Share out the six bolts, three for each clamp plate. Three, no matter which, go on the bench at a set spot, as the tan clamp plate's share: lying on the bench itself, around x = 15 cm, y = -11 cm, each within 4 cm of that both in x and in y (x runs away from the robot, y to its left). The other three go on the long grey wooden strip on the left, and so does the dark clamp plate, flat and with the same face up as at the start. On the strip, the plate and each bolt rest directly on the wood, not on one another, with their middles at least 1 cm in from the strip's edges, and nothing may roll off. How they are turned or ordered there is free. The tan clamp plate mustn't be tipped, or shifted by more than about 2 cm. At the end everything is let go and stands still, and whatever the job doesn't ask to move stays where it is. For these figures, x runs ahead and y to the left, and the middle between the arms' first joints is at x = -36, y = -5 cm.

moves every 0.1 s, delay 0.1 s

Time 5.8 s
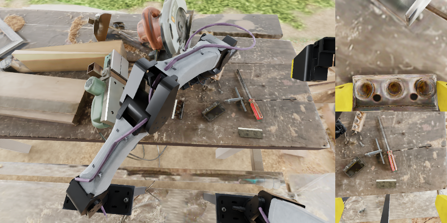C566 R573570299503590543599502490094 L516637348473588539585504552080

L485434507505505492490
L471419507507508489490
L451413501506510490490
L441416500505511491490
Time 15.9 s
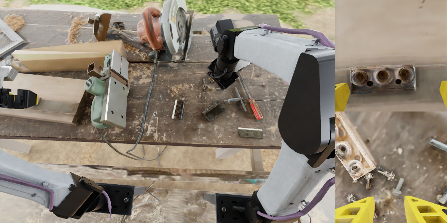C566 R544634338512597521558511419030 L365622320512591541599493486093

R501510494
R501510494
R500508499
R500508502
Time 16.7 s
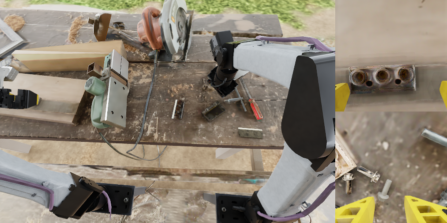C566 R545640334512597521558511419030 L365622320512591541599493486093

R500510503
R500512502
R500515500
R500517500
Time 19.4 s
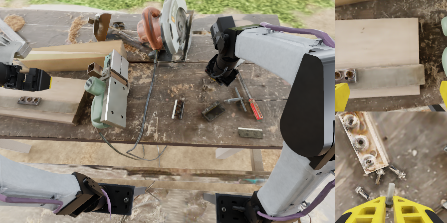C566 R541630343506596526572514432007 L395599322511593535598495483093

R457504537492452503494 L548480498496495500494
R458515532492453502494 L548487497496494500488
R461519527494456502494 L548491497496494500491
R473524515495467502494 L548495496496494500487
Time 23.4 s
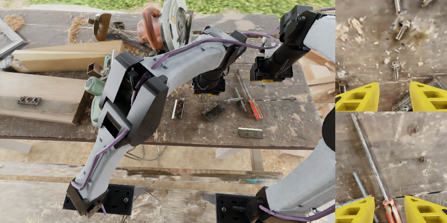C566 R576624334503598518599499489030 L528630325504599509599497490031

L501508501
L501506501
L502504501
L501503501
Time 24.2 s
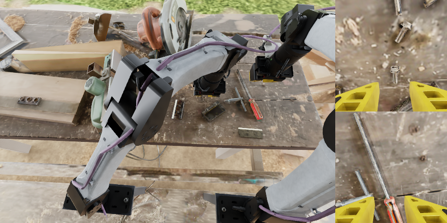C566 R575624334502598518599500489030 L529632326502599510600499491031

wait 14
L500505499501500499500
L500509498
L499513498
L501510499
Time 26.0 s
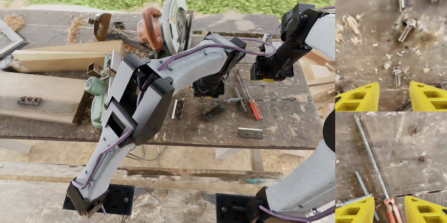C566 R576623334502598518599500489030 L527635324500600509600501491031

L503506501
L503505501
L503504501
L503504501
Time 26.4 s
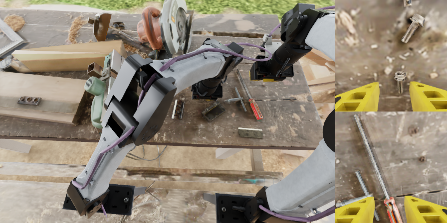C566 R576623334502598518599500489030 L528638325500600509600500491031

L503505501
L502507500
L501509500
L500512498
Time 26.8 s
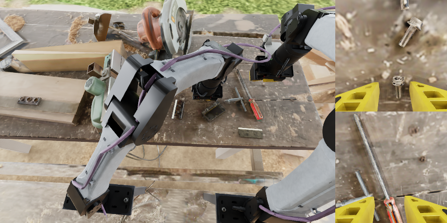C566 R576624334502598518599500489030 L528639325501599510600499491031

L500511498
L500511498
L500511498
L500511498
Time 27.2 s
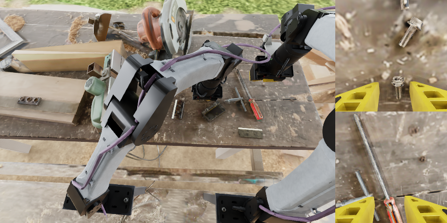C566 R576624334502598518599500489030 L528639325502599511600499491031

L500511498
L500511498
L500511498
L500511498
L499509498499500501469
R500501500 L498506497499500501469
L494505494498500503488
L492504492496500504494
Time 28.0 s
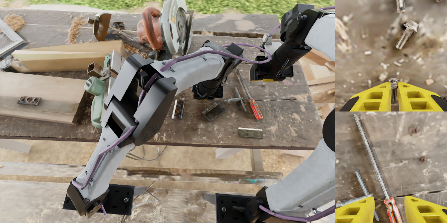C566 R576624334502598518599500489030 L529639325503599511600498491006

L489495489495500505494
L486486486494500507494
L486469490496500504494
L489454496499500500494
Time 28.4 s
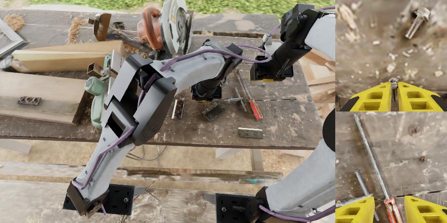C566 R576624334502598518599500489030 L526638323498600507600502491006

L474444500501501498494
L460434501503501495494
L441428500503501495494
L430432496501501496494
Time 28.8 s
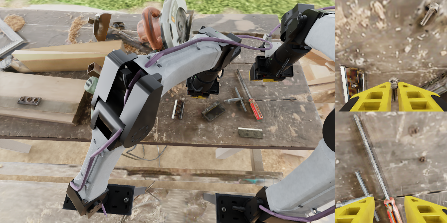C566 R576624334502598518599500489030 L516623323498600507600502492006

L428442492499502497494
L429450487498504498494
L430456486498505498494
L430457487499505497494
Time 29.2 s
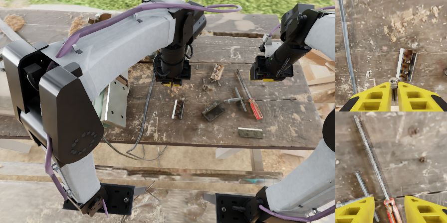C566 R576624334502598518599500489030 L496609323500600508600501493006

L430461489500505497494
L429466490500506496494
L428473490501506496494
L427478491501507496494
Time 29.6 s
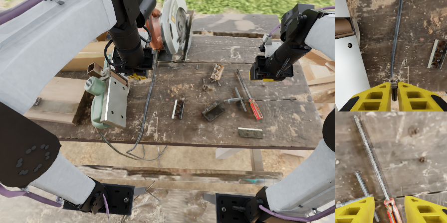C566 R576624334502598518599500489030 L472598323501600508600499494006

L427484490502508497494
L428488491503509497494
L428492490502509497494
L429493490503509497494
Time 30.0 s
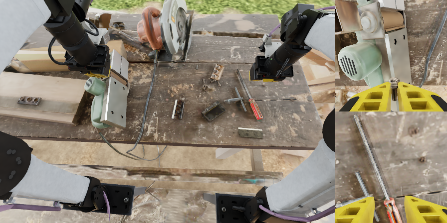C566 R576624334502598518599500489030 L445594321502600507600498495006

L429493491503509498494
L429493493504510498494
R492501501 L427496500506510499494
R484501504500498500500 L424500507508510500494
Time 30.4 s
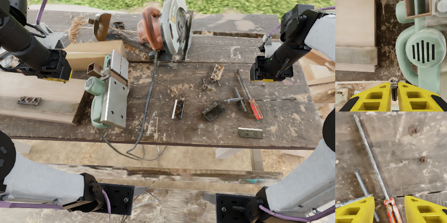C566 R576624334502598518599500489030 L418593318502600507600498495006

R470503507500496500500 L423514513509510503494
R457504511500493500500 L423523518511510505494
R444508515501491500500 L431537519512509506494
R438510517502490500500 L438546519512509506494
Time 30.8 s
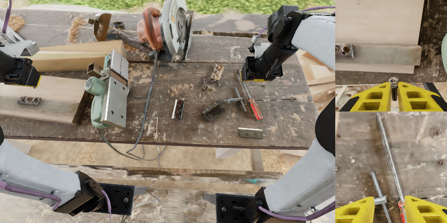C566 R566626335500599517600501495030 L392600318501600509600500493006

R445516518503491500500 L457552513509508504494
R454521518503493500500 L471554508506507501494
R473523515503497500500 L487546504504505499494
R486524511503499499500 L496537502503504498494
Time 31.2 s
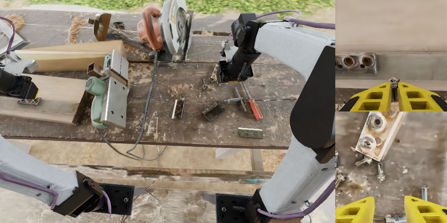C566 R548633339497599516600502507030 L379618318500599511599502488006

R495518507503500499500 L502524501503503498494
R498513504 L504516500503502497494
R497508504 L503510501503501498494
R497506504 L503509502503501498494
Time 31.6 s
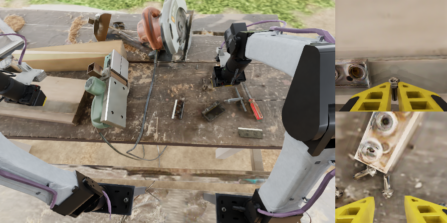C566 R547640339497599516600502508030 L379626317501600509599500486006

R497506504 L502509502503501498494
R497506503 L502510503503501498494
R497507502 L502511503503501498494
R497508502 L502511503504500498494
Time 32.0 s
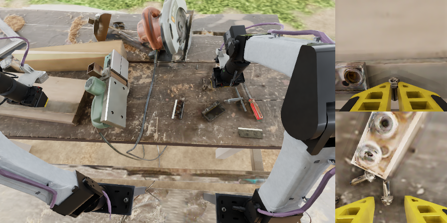C566 R547642340497598518600501508030 L379628317501600509599500486006

R497510501 L504511501503500497494
R498513501 L506513499502500497494
R498513501 L506513499502500497494
R497512501 L505512499502500497494
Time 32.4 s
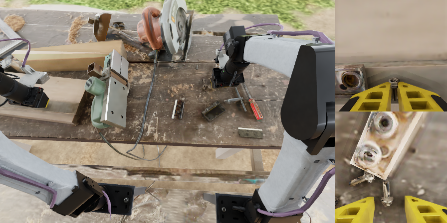C566 R547642340497598518600501508030 L379629317501600509599500486006

R497513501 L505512499502500496494
R497513501 L506512499502500496494
R498512501 L506512499501501496494
R497512501 L506512499501501497494
R497512501 L505512499501501497494
R497512501 L505512499501501497494
R497506503499500500500 L504505499501501496494
R497500505 L502498499501501496494
R497501506499500500492 L502497500501501496514
R497503505500500500492 L500496501502500497512
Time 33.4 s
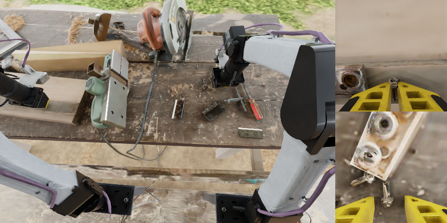C566 R547642341498598518600501507029 L379629317502600509599499486007

R497503503500500500472 L501496501502500498510
R497503501500500500477 L501497501502500498500
R498502499499500500492 L501496502503500498500
R498501497498500500495 L501496503503500498500
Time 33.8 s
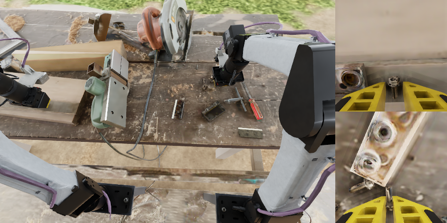C566 R547642342498598519600501507006 L379629317503600508599499486017

R498492496497500500495 L500496503503500498500
R498484494496500499495 L500496503503500498500
R493470501495503499495 L501489501502500498500
R488458511496506499495 L503483499
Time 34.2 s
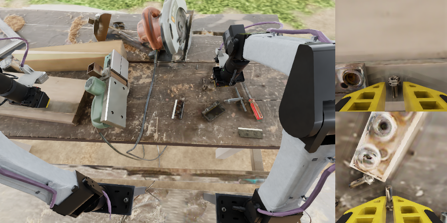C566 R547641341498599516600501507006 L379629317503600509599498486017

R474462531497509499495 L506471499500501498500
R464476540495512499495 L509461498
R462500540494513499495 L518449499
R465517533493514499495 L528441499501502499500
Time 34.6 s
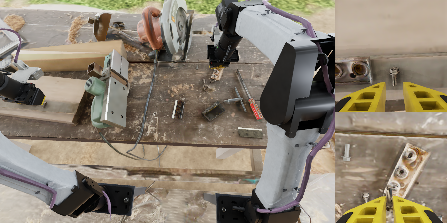C566 R538629357498598520600502500006 L379622317505600508599496486017

R479525515493511499495 L541435501502503500500
R490524506495509498495 L550434504502504500500
R499516494496506498495 L558442504502503500500
R500508496499504498495 L562450503502502499500
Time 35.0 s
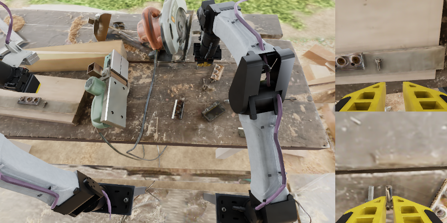C566 R531639364499599515600502491006 L389605320504599510598498481017

R499504499 L566463502501501499500
R498500501 L568470504502500500500
R498500502 L570479505503499500500
R498503502 L569487505503499501500
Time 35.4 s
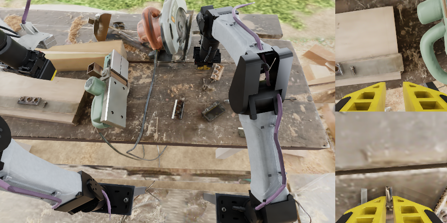C566 R531642363500599513599501489006 L410595323506599511597497475017

R498504501 L568494502501498501506
R498506500500500499495 L566497503501497501506
R498505500500500499514 L564497504502497501506
R498503499499500498513 L563496505503497502500
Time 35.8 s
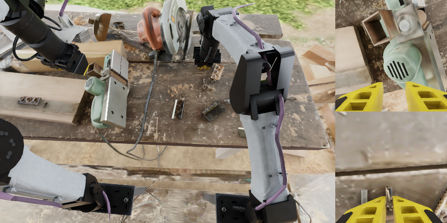C566 R531642363500599515599502489007 L434594325508599509595496470023

R499502498499500498511 L562496507504497502500
R499501497 L563497509505497502500
R499491497 L563500512505496501505
R500481497 L563504516505496501505
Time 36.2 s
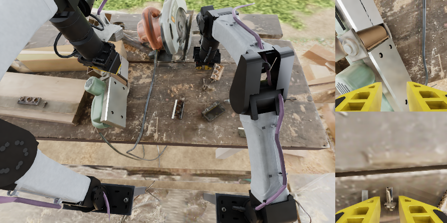C566 R531642363500599515599502489018 L456593325508599509594495466026

R507467495500500499500 L563510517505496501500
R515456493502500499500 L562513517505497501500
R534461478502500499500 L562516516505497501500
R551459469505500499500 L562518517506498501500
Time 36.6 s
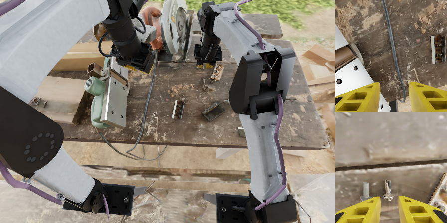C566 R534638360501599511599500489018 L480598329508599509593496463029

R564457464507500500507 L561522517506498500500
R565458473512499501507 L561525516506498500500
R560465476512497501510 L560528516506498500500
R556474473510495500507 L560529516506499500500
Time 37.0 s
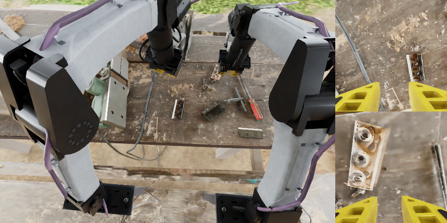C566 R557631344503599511599499484027 L500608331508599509592496460029

R547477476508495500500 L559530516506499500500
R540478480508495500500 L559530515506499500500
R529478487508495500500 L556532514506499500500
R521479490507494500500 L554534513506499500500
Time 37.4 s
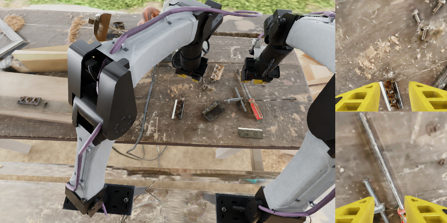C566 R572629335502599512599499484030 L517618334508599510591497458029

R510481497506495500500 L543536511505499500500
R502482502505495500500 L533536511505498500500
R497484504505497500500 L519531508504498500500
R497484504505497500500 L512525508505498500500
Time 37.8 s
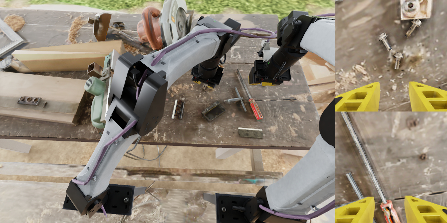C566 R577628333502599513599499487030 L530631335508599510590497457029

R497484503505498500500 L507517507505498499500
R497484503505498500500 L505516504505499500500
R497485503504499500500 L503516502503499501500
R498490502 L503512502504499501500
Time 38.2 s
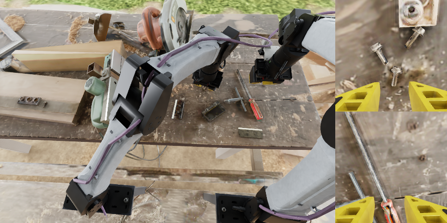C566 R577626333502599516599500488030 L532636336509599511590496457029

R499497501 L503510503504499501500
L502512501503499501500
L502512501503499502500
L502513501503499502500
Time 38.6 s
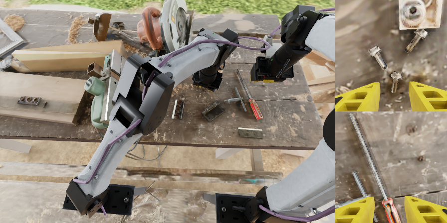C566 R576624334502598518599500488030 L532638337510599512590496457029

L501515500503499502500
L500518499502499502500
L499516499502499503500
L500515499501499503500
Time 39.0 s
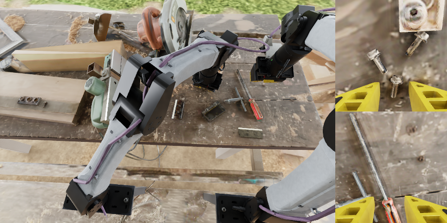C566 R576624334502598518599500488030 L532639337510599513590496457029

L500515499501499502500
L499515499501499502500
L500515499501499502500
L500515499501499502500
L500515499501499502500
L500515499501499502500
L500515499501499502500
L500515498
L498511497501499503470
L497507496500499504470
L496506493499499504488
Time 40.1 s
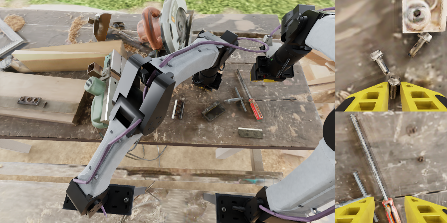C566 R576624334502598518599500488030 L532639338509599514590498457009

L496505491497499504494
L494496488496499505494
L491487486495499506494
L492470491498499503494
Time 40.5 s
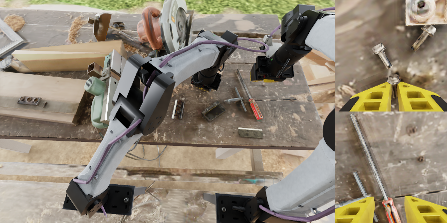C566 R576624334502598518599500488030 L530638336507599512591499458006

L494457497501499500494
L478449498504498497494
L462439499506497495494
L441434494505496496494
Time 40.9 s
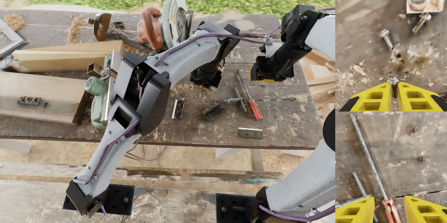C566 R576624334502598518599500488030 L527631334505599509591499458006

L433432496505495497494
L431441493504496498494
L431451486501498500494
L430458482500499501494
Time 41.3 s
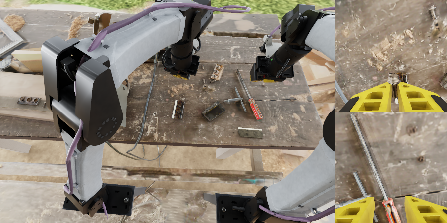C566 R576624334502598518599500488030 L505612333507599512594498465006

L429460482500499500494
L428463483501499500494
L427466484502499499494
L427472485502500499494
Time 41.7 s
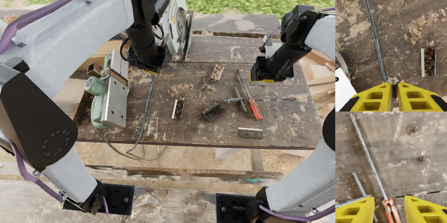C566 R576624334502598518599500488030 L481600329507599512595497470006

L427477485502500499494
L427484485503501500494
L427489484503501500494
L427493483502502500494
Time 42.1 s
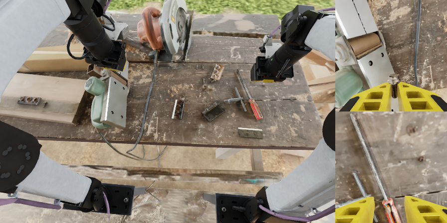C566 R576624334502598518599500488030 L456594327508599513597495477006

L427494484502502500494
L427496484502503500494
L428497483502503500494
R491501502500503500500 L427497487504504502494
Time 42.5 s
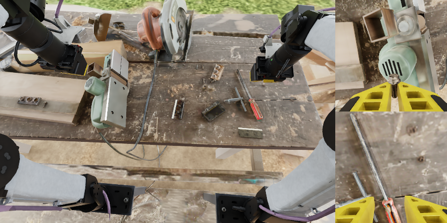C566 R576624334502598518599500488030 L429593323508599514598495483006

R482502504499505500500 L425498492506504503494
R465504508498514500500 L422508503509504506494
R454506510496522500500 L418519512511504508494
R441508513496532500500 L430539515511504509494
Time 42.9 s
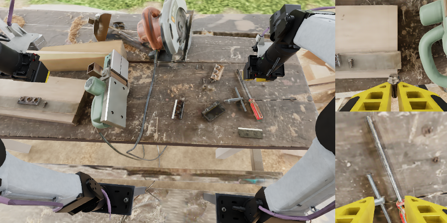C566 R568625336502599517599501484030 L402594319505598518599497487006

R434509515496539500500 L442553515510503509494
R440517514496541501500 L466561509506503506494
R449524512497541501500 L480561505503503503494
R474531505497534500500 L492550503502503501494
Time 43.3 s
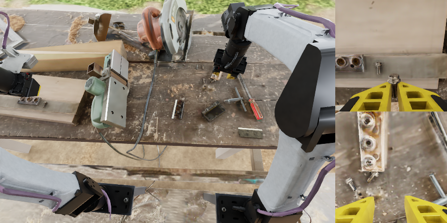C566 R544629343504599513591502459030 L386612318502598520599501488006

R491533501498526499500 L498540499500502500494
R504525499499517498500 L501527498500501500494
R507518500500511498500 L503519498500501499494
R508514499501507498500 L502514499
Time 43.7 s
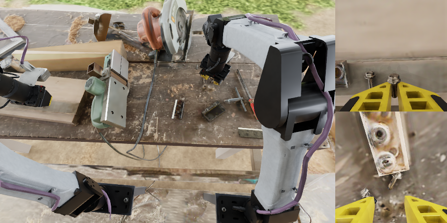C566 R537637344505599509580501440030 L386624317504598518599499486006

R508514499500504498500 L501513499
R508514498500503497500 L501513499
R508513499500502498500 L501513500
R508514498500502498500 L501512501
